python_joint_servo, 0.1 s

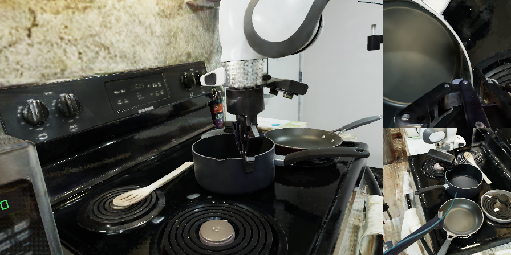R joints 13 6 -4 -126 2 133 -37, 538 87 133, -2 0 -100, -70 71 1, 12. Camera 301 557 364, 61 -75 -26, -79 -61 -9
arm.servo_j([0.232, 0.109, -0.073, -2.201, 0.031, 2.319, -0.639])
arm.gripper.move(0.012)

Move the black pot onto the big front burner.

arm.servo_j([0.232, 0.130, -0.072, -2.196, 0.033, 2.346, -0.631])
arm.gripper.move(0.000)
